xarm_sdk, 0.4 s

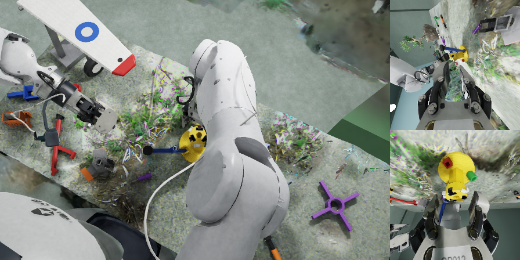R 448 -72 93, -27 2 -96, -8 -100 0, 74. L 343 109 156, -3 -89 -46, 2 46 -89, 20. Camera 176 -213 956, 30 17 -94, 48 -88 0
right.set_servo_cartesian([447.9, -72.5, 93.1, -179.9, 15.7, -4.7])
right.set_gripper_position(499)
left.set_servo_cartesian([343.3, 108.6, 156.3, -117.7, 0.5, 178.1])
left.set_gripper_position(137)

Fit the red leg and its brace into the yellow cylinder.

right.set_servo_cartesian([457.5, -74.2, 118.6, -179.9, 15.0, -4.7])
right.set_gripper_position(505)
left.set_servo_cartesian([343.4, 108.6, 156.3, -117.7, 0.4, 178.1])
left.set_gripper_position(139)
